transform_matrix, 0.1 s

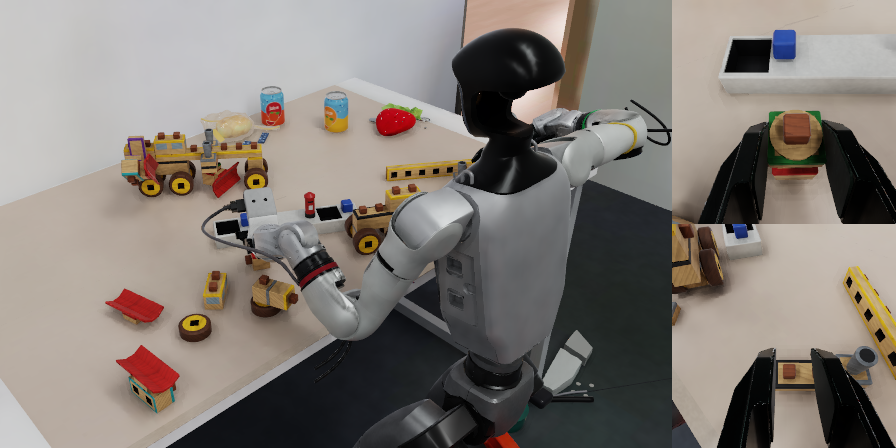R 260 -281 98, 58 65 -49, 75 -66 1, 22. L 369 185 59, 79 -34 -51, -40 -92 -1, 31. Camera -525 738 754, 65 -54 -54, -64 -77 -1
right matrix: 0.323 0.749 0.578 0.260 0.373 -0.662 0.650 -0.281 0.870 0.006 -0.493 0.098; gripper: 0.022
left matrix: 0.459 -0.397 0.795 0.369 -0.211 -0.918 -0.336 0.185 0.863 -0.014 -0.505 0.059; gripper: 0.031

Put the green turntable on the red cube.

right matrix: 0.323 0.749 0.579 0.260 0.373 -0.663 0.649 -0.281 0.870 0.006 -0.493 0.098
left matrix: 0.461 -0.399 0.793 0.367 -0.209 -0.917 -0.340 0.186 0.862 -0.009 -0.506 0.057; gripper: 0.017
